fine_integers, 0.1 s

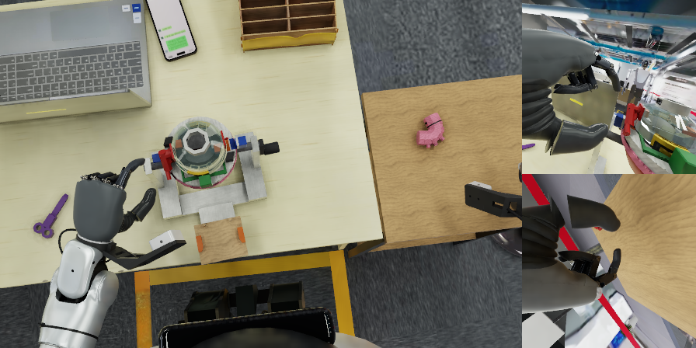R 293 -578 47, -6 -17 -98, 90 -44 2, 34, tips 69 91 121, 67 124 144, 46 91 76, 21 106 83, 1 113 79. L 359 128 233, 68 -51 -53, -65 -9 -75, 52, tips 61 -95 113, 60 -152 127, 32 -104 59, 13 -114 66, -8 -116 61. Camera 140 -43 1233, 20 -2 -98, -12 -99 0
29311,-57770,4662,25693,15955,-2152,3387,6906,9066,12147,6694,12394,14366,4573,9050,7566,2071,10579,8308,99,11329,7873,35931,12829,23338,-16657,19647,-13933,5210,6122,-9542,11250,5952,-15162,12711,3188,-10367,5909,1289,-11372,6615,-824,-11557,6108

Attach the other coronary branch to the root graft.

26960,-61349,4213,25035,15507,-3286,3763,6874,9146,12059,6667,12327,14345,4577,9058,7552,2071,10579,8308,99,11329,7873,35923,12811,23312,-16668,19658,-13930,5151,6122,-9543,11249,5955,-15181,12712,3188,-10367,5908,1289,-11372,6615,-824,-11557,6107
